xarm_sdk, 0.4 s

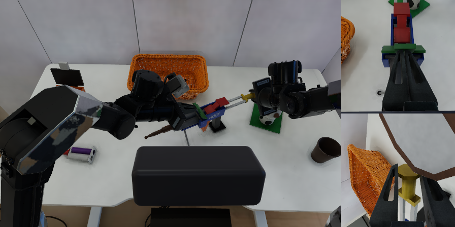R 468 -244 115, 70 16 -70, -63 -31 -71, 26. L 369 -36 167, 39 -82 -43, -90 -43 0, 4. Camera -39 20 694, 59 1 -80, 1 -100 0
right.set_servo_cartesian([467.6, -244.2, 115.3, -134.4, -6.5, -70.7])
right.set_gripper_position(227)
left.set_servo_cartesian([368.9, -35.6, 166.8, -179.8, -64.7, -64.7])
left.set_gripper_position(32)

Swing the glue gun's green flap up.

right.set_servo_cartesian([467.5, -244.0, 115.3, -134.4, -6.4, -70.7])
right.set_gripper_position(134)
left.set_servo_cartesian([380.4, -61.7, 173.7, -179.1, -65.0, -65.3])
left.set_gripper_position(29)
